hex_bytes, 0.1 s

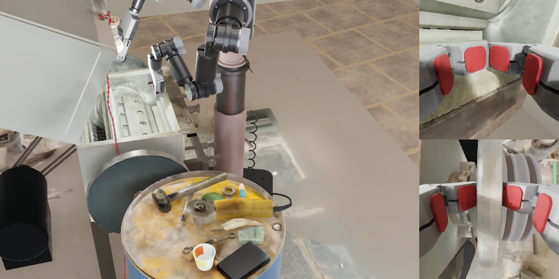R -479 1296 2342, -43 90 -12, -25 1 97, 15. L -257 1350 2146, -9 80 59, -24 -59 77, 0. Base. Head 24 60. Camera 1378, 0 61 79, 100 0 0

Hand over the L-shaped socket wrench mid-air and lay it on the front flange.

7E48027F5801802810DE1800800800800800800FFF800800803800800
